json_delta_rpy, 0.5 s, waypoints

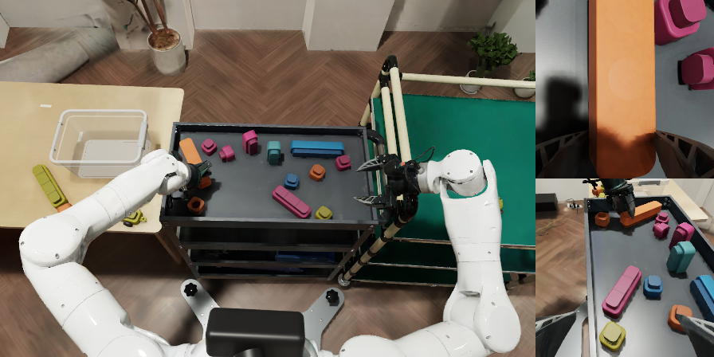R 461 -253 300, 14 78 -61, 99 -15 4, 75. L 542 201 118, 40 -24 -88, 43 -80 41, 46. Camera 8 -3 1199, 45 0 -89, 4 -100 3

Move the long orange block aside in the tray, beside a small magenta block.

{"right": {"position": {"x": 0.1, "y": 0.0, "z": 0.0}}, "left": {"position": {"x": -0.2, "y": 0.8, "z": -6.1}, "rotation": {"roll": 0.2, "pitch": 0.0, "yaw": 0.0}, "grip": 0.01}}
